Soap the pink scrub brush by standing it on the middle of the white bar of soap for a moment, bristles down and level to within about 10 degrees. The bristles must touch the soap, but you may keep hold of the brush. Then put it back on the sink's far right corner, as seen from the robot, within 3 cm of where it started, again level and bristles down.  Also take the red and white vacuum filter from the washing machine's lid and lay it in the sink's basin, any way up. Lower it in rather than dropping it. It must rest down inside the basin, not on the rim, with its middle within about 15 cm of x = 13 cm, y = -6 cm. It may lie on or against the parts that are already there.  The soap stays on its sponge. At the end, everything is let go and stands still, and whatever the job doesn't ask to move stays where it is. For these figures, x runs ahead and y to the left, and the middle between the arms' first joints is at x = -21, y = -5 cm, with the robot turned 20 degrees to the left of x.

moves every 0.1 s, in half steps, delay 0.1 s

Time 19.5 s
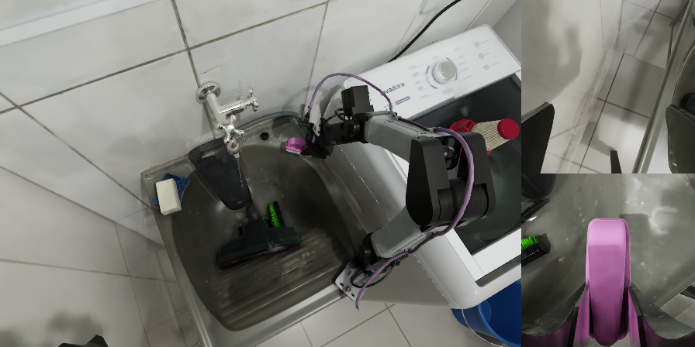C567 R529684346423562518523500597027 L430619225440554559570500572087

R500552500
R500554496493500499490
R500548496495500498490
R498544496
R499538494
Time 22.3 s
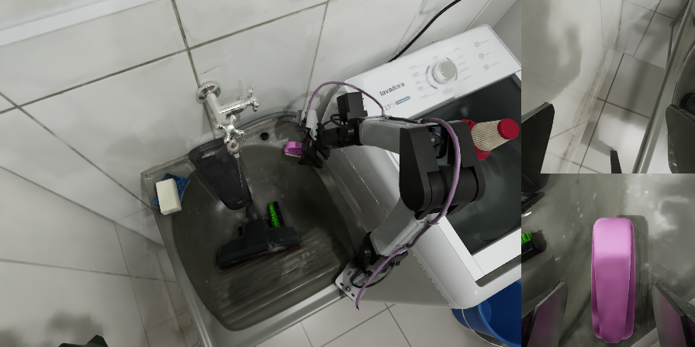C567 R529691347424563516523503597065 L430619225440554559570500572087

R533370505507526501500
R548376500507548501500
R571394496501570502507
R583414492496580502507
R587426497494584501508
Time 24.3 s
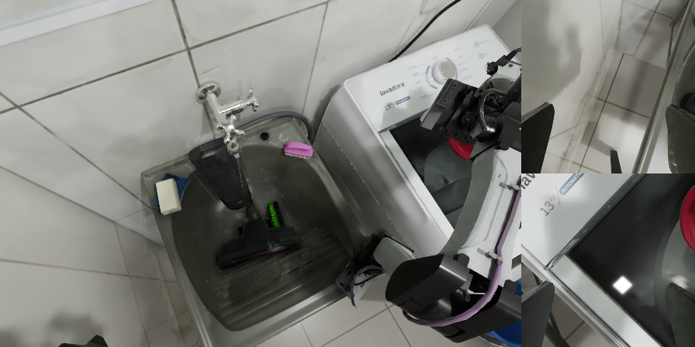C567 R606637338523563574592511463087 L430619225440554559570500572087

R646470483514546511500
R649474488515546508500
R635480497516542506500
R625476504518538501500
R602468510517530494500
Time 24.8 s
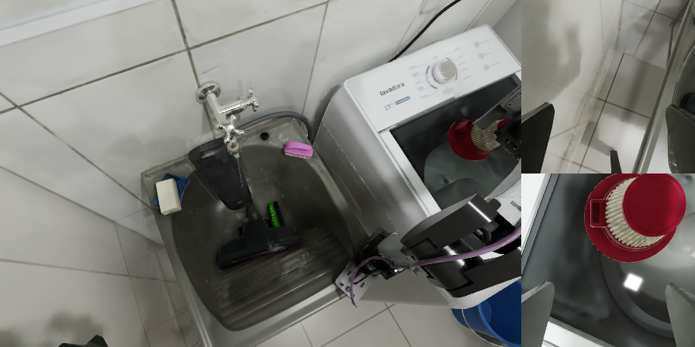C567 R634640332537568563573522435087 L430619225440554559570500572087

R588462510517524490500
R566458509515518484500
R549458506512512483500
R536458505509508482500
R533458505509506482500
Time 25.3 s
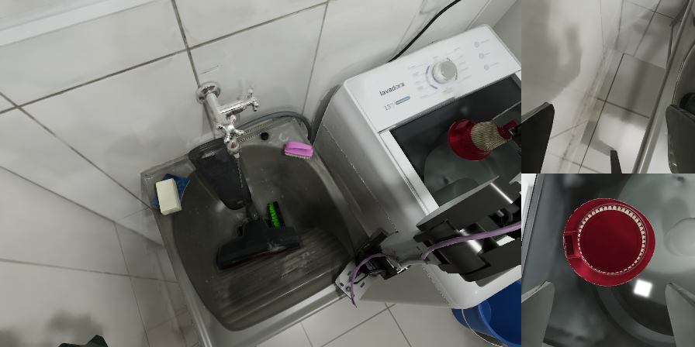C567 R643641333541568561564526428087 L430619225440554559570500572087

R532460503509506482500
R532460503509506482500
R529464502508506485500
R521472501506504489500
R509482500504502494500
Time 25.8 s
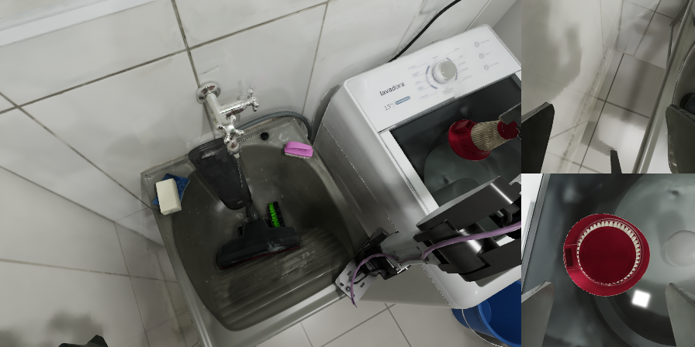C567 R646638334545563563564525428087 L430619225440554559570500572087

R502492499
R499496498
R497498499
R497498499
R497498499
R497498499
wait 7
R502508510501500497500
R507518519503500496500
R510538531505500496500
R511564537505500496500
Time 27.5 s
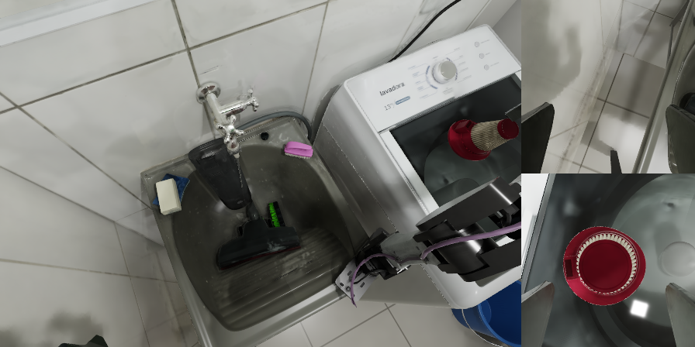C567 R648636334549560564564525427087 L430619225440554559570500572087

R500584538
R495584533
R499570527
R501562522
R500550515
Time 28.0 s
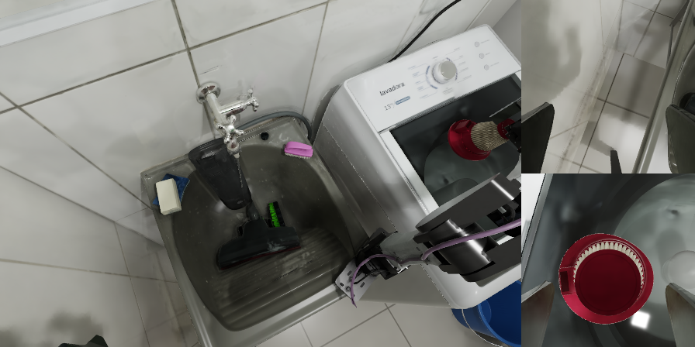C567 R648644338550557565565525428087 L430619225440554559570500572087

R499546512
R496544511495498504500
R493546510494498507500
R493548508493498508500
R492544506493498508500
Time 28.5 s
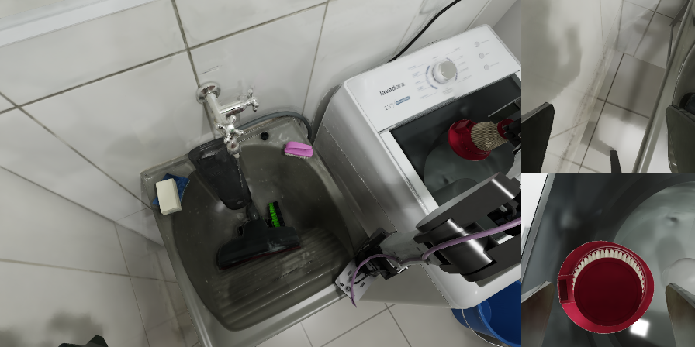C567 R649646340551556565565525428087 L430619225440554559570500572087

R496526502495498504500
R498510501
hold
hold
hold
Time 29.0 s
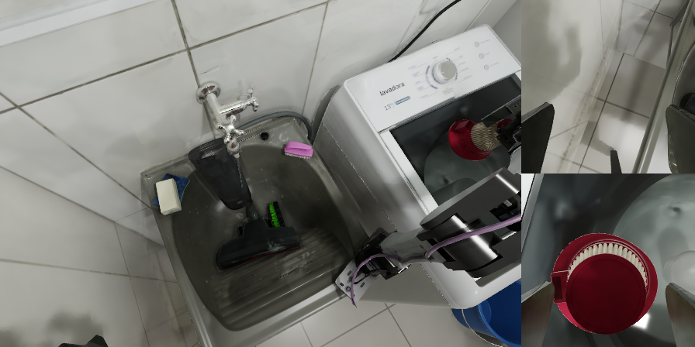C567 R648650340549558564565525428087 L430619225440554559570500572087

hold
R499500498500500500460
R499500498500500500460
R500500500500500500460
R499500498500500500460
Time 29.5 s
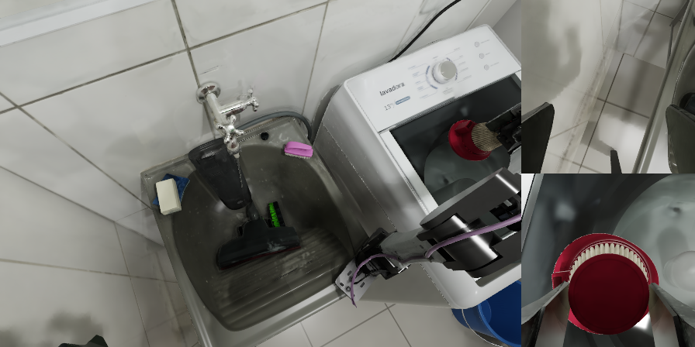C567 R648650340550558564565525428059 L430619225440554559570500572087

R499500498500500500460
R499500498500500500460
R499480498
R499460498
R490430498
R481402498
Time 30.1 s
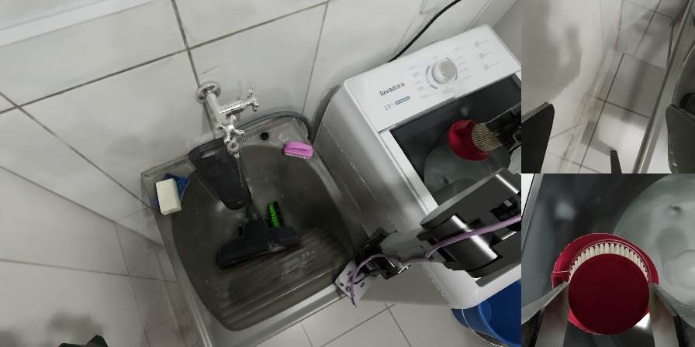C567 R648650340549559564564525428059 L430619225440554559570500572087

R454398497499488494490
R423408492498476490490
R382428480496464486490
R357438478497454484490
R337452477496446482490
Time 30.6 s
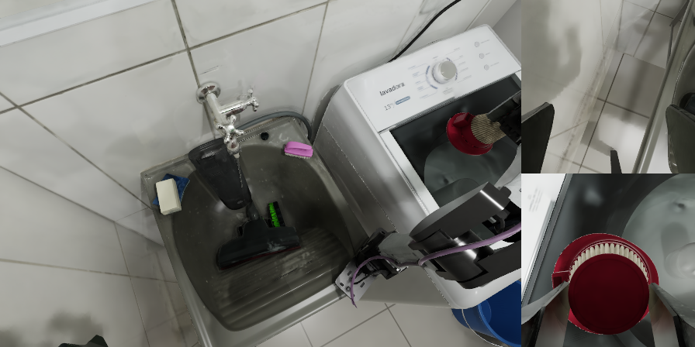C567 R637638340545559567572521434059 L430619225440554559570500572087

R327472475491444486490
R326484473490442487490
R329490469490444487490
R332496461489444485490
R336500455489446485490
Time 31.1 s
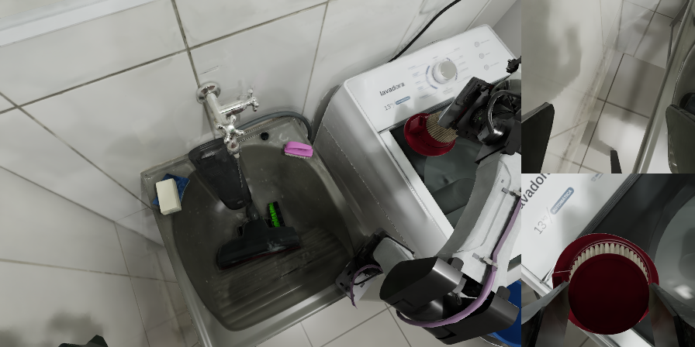C567 R603632337524557578593511464059 L430619225440554559570500572087

R348510447488450484490
R356520441488452484490
R364530435490452487490
R371532432493450490490
R380538428495452494490
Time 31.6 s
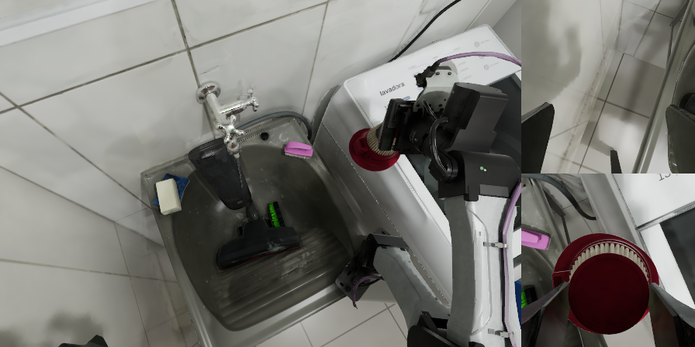C567 R568635329494560580600502506059 L430619225440554559570500572087

R382540427498452496490
R385546428500454500490
R389548428500456500490
R393546435504460503490
R390538443507460506490
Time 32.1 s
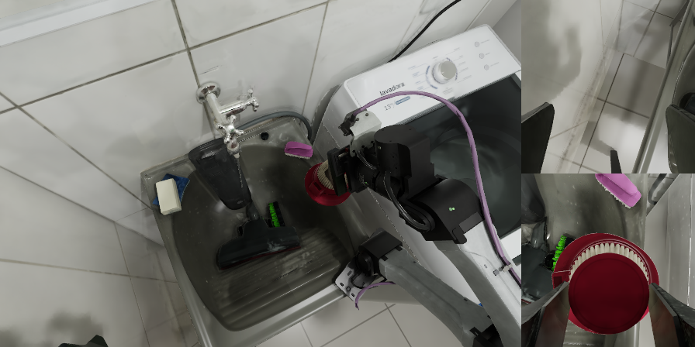C567 R540647312462564567586499550059 L430619225440554559570500572087

R387536451509462509490
R380530456509462514490
R370528463509466514490
R362528465507468515490
R353524469508478516490
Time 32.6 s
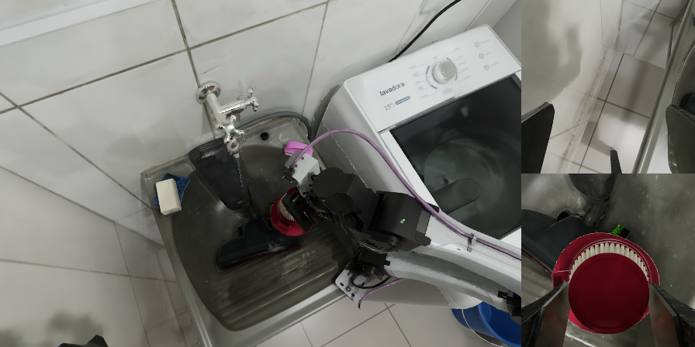C567 R517661298443567547562497578059 L430619225440554559570500572087

R348522472507486521490
R342516474507490523490
R341516477505492524490
R346508488506494526490
R346498497505494529490
